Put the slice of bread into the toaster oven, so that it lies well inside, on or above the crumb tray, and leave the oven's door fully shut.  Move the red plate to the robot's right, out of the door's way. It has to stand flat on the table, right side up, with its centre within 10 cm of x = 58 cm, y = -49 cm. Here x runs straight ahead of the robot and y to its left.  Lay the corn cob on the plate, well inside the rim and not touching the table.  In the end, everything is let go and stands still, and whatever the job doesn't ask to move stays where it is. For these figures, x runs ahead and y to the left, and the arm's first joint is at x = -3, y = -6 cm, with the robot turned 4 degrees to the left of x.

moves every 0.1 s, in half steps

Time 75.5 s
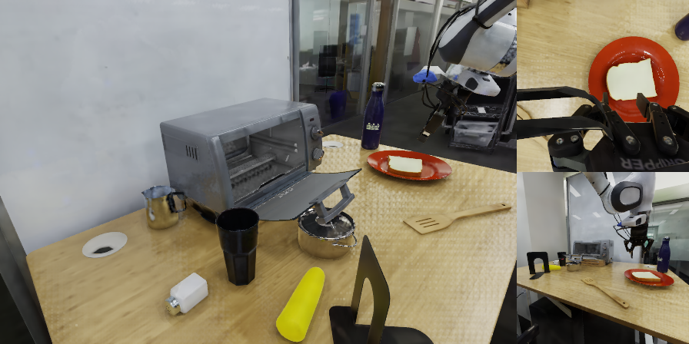C524 R623570462475593525559494581050e639463336

R571508605491542515500
R539504570496528511500
R518498542499516507500
R506494524501510506500
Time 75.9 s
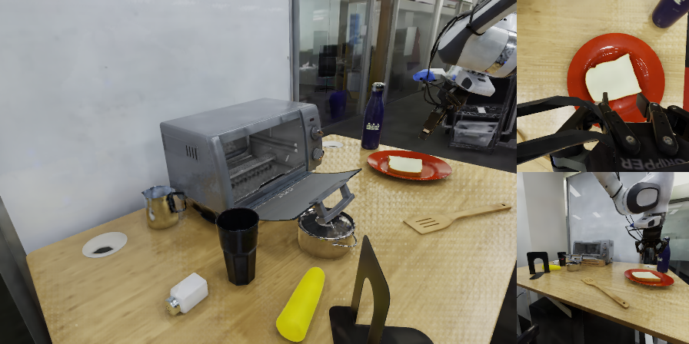C524 R629572471475593525568499573050e640469344

R506490513501508506500
R508488508501508506500
R509490505500506504500
R511492504
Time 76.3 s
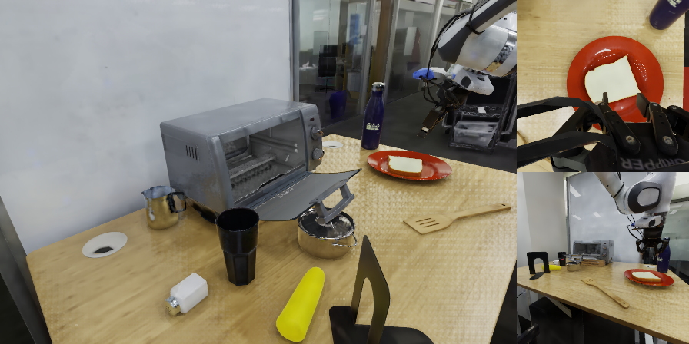C524 R629571472474593525570500572050e640470344

R508496503
hold
hold
hold
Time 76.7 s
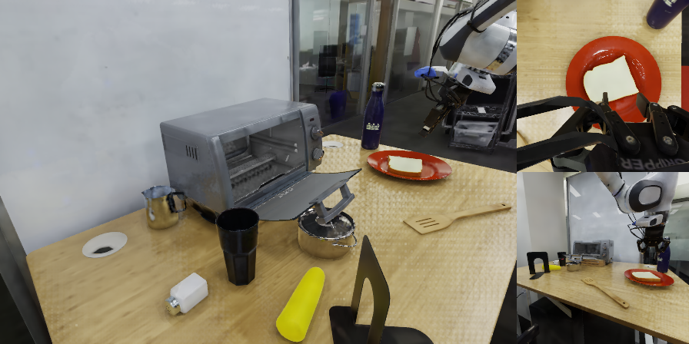C524 R629570472473593526570501571050e640470344

hold
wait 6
R489506505502496499500
R478514509502492499500
R449532522502482499500
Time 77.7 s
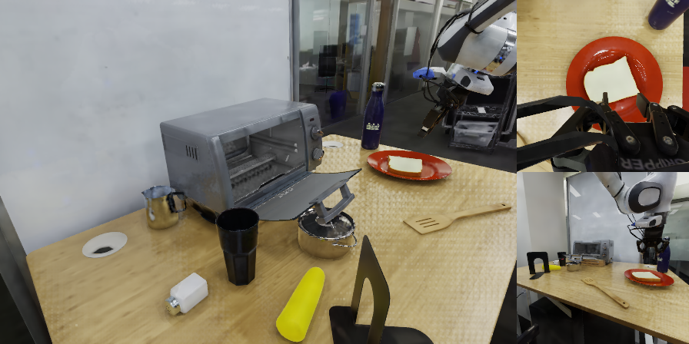C524 R628571473473593525569500572050e639471345

R421550534501474502500
R400564545501468502500
R392572553501464502500
R394574558503462501500
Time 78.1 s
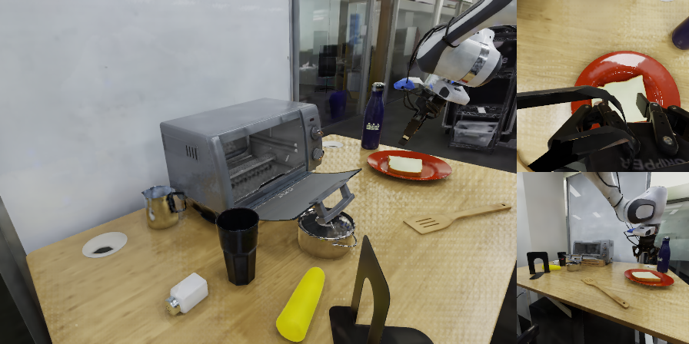C524 R614580477469593521558501582050e636479351

R401574560502462499500
R430572550502470499500
R455570541504478498500
R485568526504486498500
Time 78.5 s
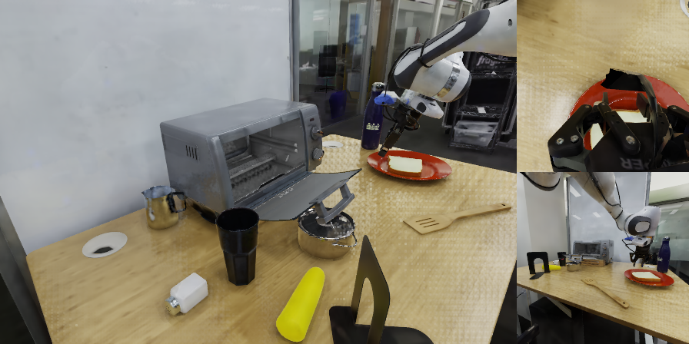C524 R602591482466593516546501589050e633492358

R503564516501492497500
R509548511502494499500
R509532511
R517518508
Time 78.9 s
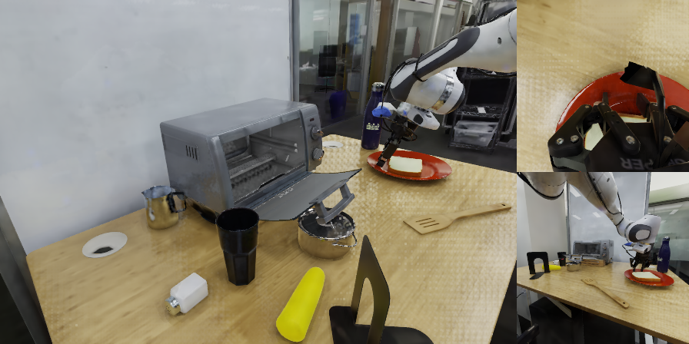C524 R602599482467593514544502590050e633498361

R519508505
R532504497
R539504490
R549504481
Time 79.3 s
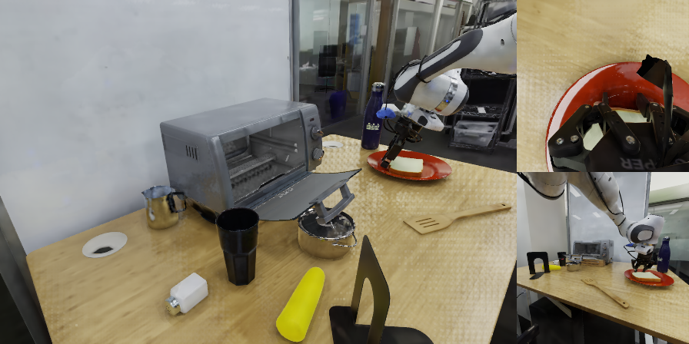C524 R607600483467593514543501590050e634498361

R553500475
R556494469
R559486464
R563486458
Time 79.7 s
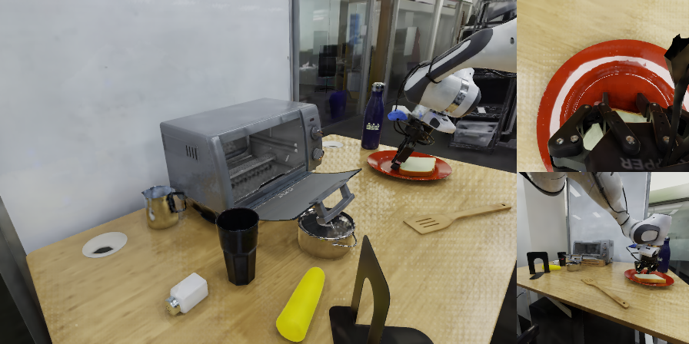C524 R615601481467593515543501590050e638496361

R564486455
R563486454
R560484452
R558484453
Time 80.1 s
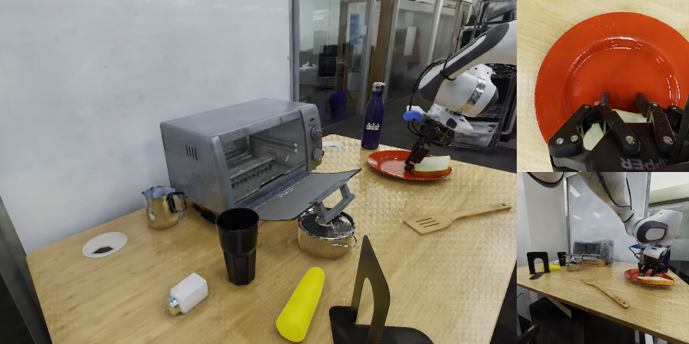C524 R625601478467593514543502590050e641492360

R556484454
R545484459
R534486464
R516476471
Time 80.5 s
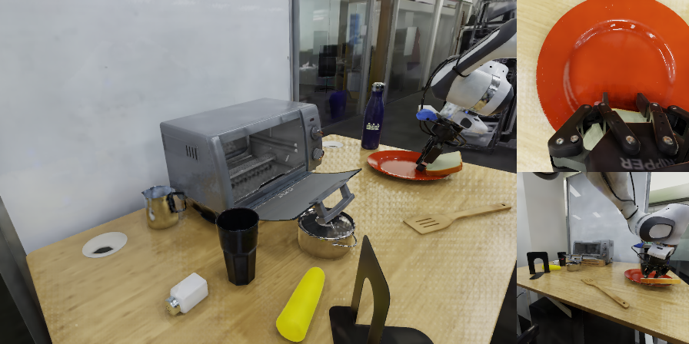C524 R632600475466593514543502590050e644488358

R503466477
R498442479502506504500
R498424479497512508500
R515420470482530523500
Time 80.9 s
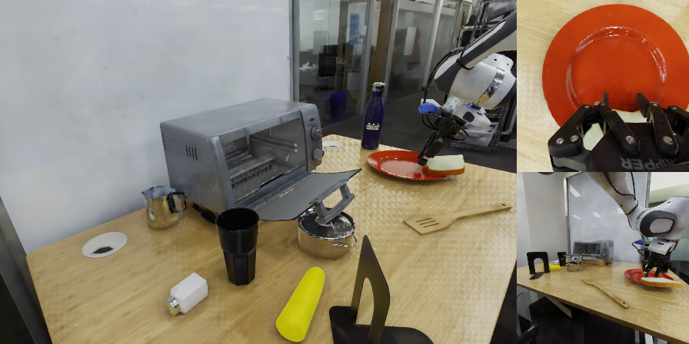C524 R632594475465592515546503589050e645485356

R534424457469544535500
R556432452461556545500
R565438455458562549500
R567446458455566552500
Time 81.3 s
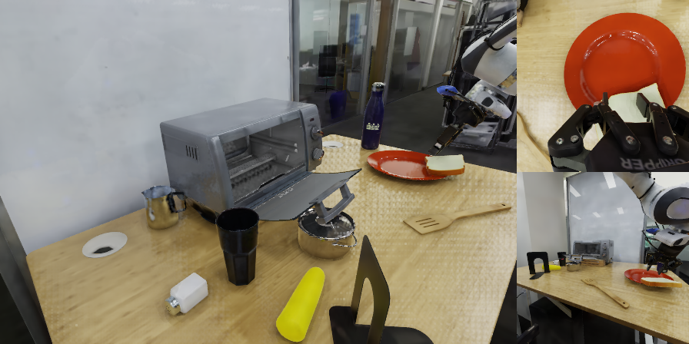C524 R640585469449585511565530570050e652482354

R563452460455566552500
R563462460453568553500
R568470460453568553500
R573482456453568553500
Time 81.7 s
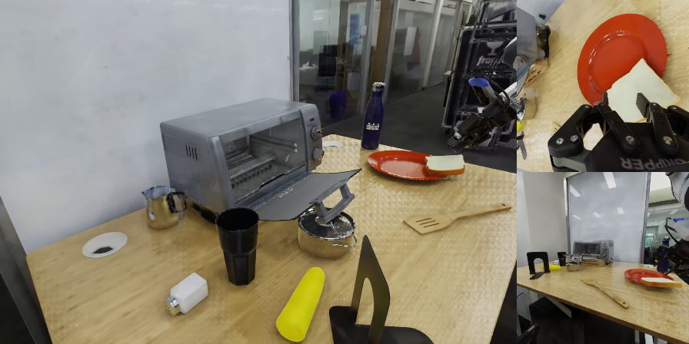C524 R650579465431571514570561536050e661482353

R577496452452566551500
R569514453453562548500
R560524457457558547500
R529546470464548537500
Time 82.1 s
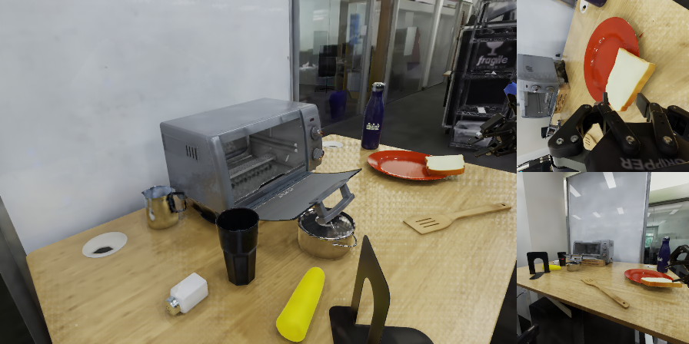C524 R662580460421556524558581501050e669483351

R503564481471538530500
R484562487478524520500
R479554492484516513500
R485534496490512507500
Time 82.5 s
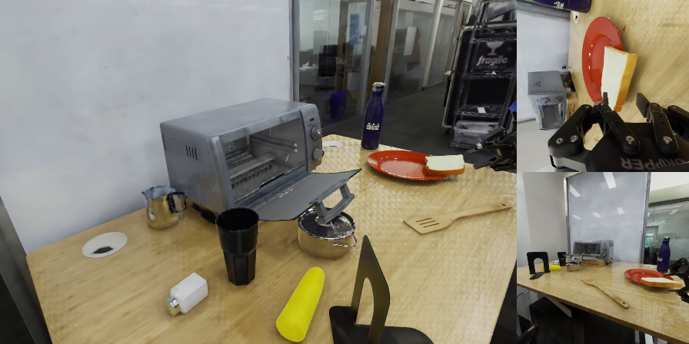C524 R661589459418550527548587487050e672487353

R494516496493508503500
R499506498496508500500
R501502497495506498500
R501502497497506497500
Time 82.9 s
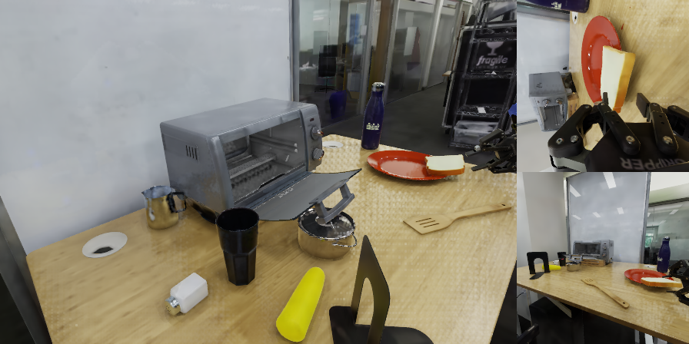C524 R661590459417549528547587485050e672488353

R501504497497506497500
R500502496497506499500
R501500493
R501498491
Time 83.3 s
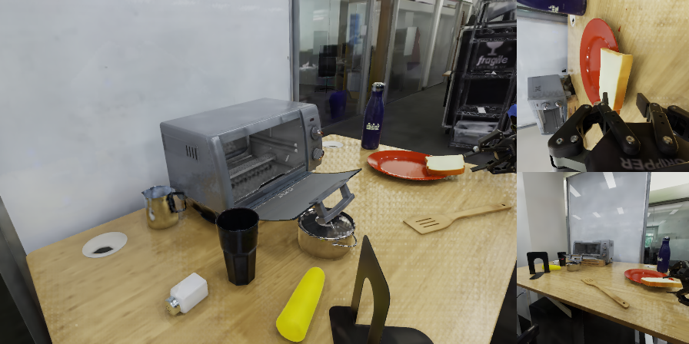C524 R661591459418550529547587483050e672487353

R502496490
R501496493
R500496496
hold
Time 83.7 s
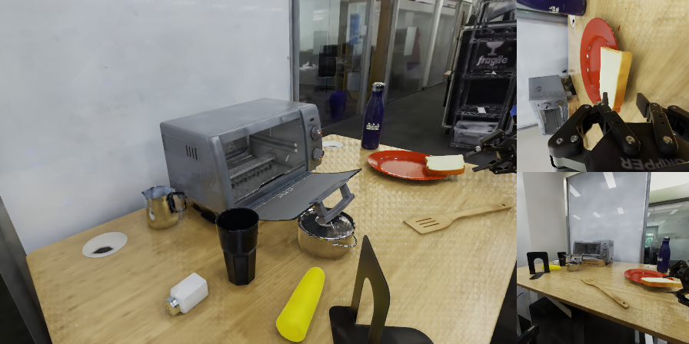C524 R661590458418550530546587482050e672486352

hold
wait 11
R494508507
R487512510
R475518517
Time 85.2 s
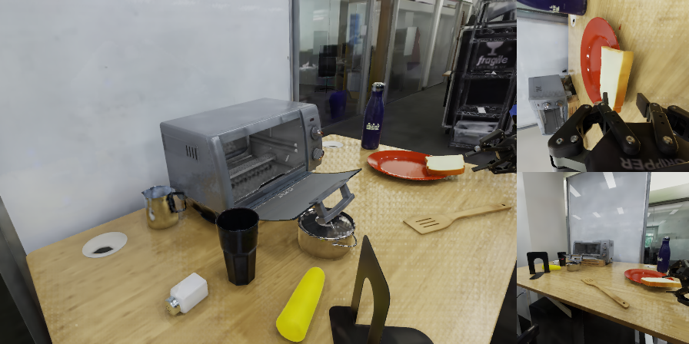C524 R660590458418550530547587483050e672486352

R463524525
R455524528
R452520529
R462512527
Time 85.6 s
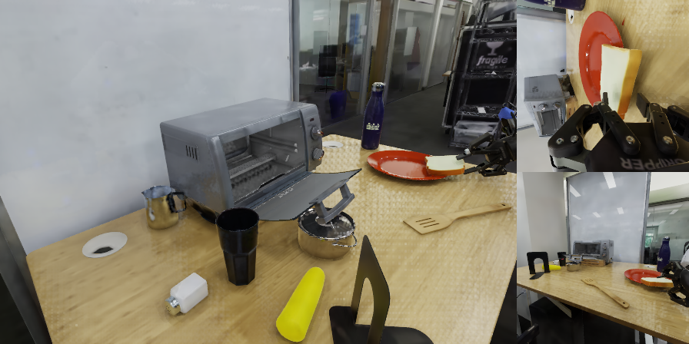C524 R654593460419550529548586483050e670487354

R472508525
R487502521501502502460
R495500519501502502460
R501496517502502506460
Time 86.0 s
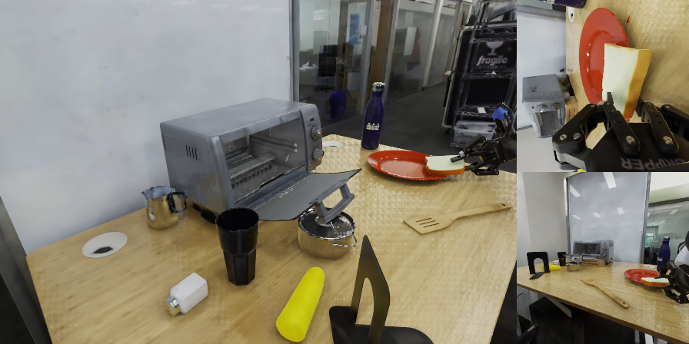C524 R651593461419551528548586484033e669487354

R501492517501502508463
R501490517502502510472
R500488515503502512481
R504484509504500514487
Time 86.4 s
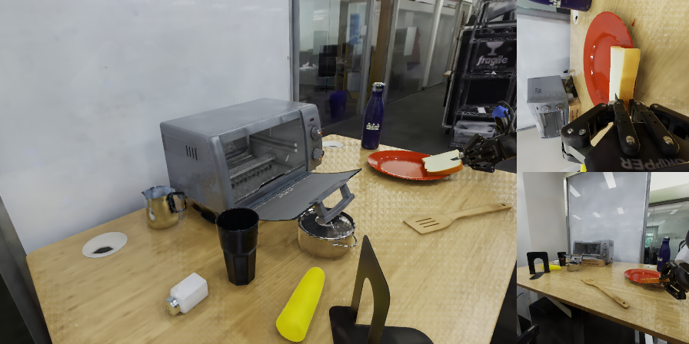C524 R650591462418548530546588484011e669487354

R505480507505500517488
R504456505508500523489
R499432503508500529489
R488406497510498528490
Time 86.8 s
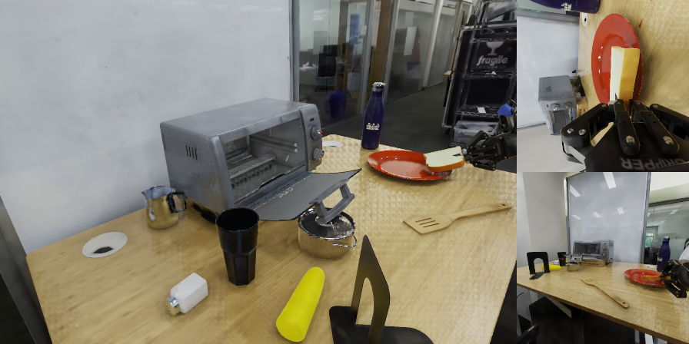C524 R651587462414541531538591486011e671487353

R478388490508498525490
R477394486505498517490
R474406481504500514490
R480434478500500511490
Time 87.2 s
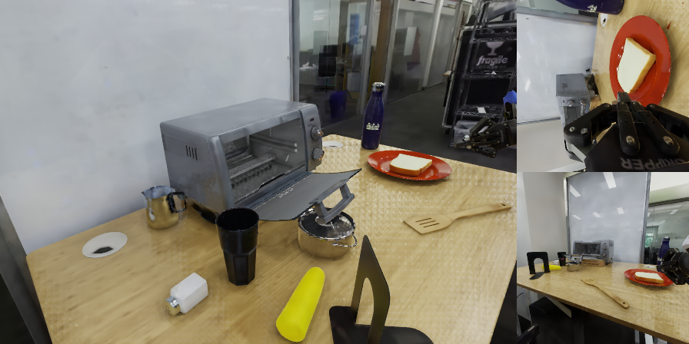C524 R649575462412534532533594491002e671483351

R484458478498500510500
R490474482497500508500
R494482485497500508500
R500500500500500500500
